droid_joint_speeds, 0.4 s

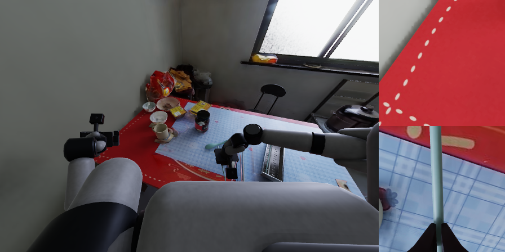R joints -41 57 -70 -119 -57 -32 -65, 343 -112 70, 1 0 -100, -2 100 0, 3. L joints 28 28 51 -147 21 74 -16, 410 468 200, 70 33 -63, 25 -94 -22, 89. Torso joints 650. Base. Camera 61 59 627, 71 1 -71, 1 -100 0

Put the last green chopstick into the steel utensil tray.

[-0.01, 0.06, 0.00, 0.00, 0.00, -0.02, 0.01, 1.00, 0.00, 0.00, 0.00, 0.00, 0.00, 0.00, 0.00, 0.01, 0.000, 0.000, 0.000, 0.000]
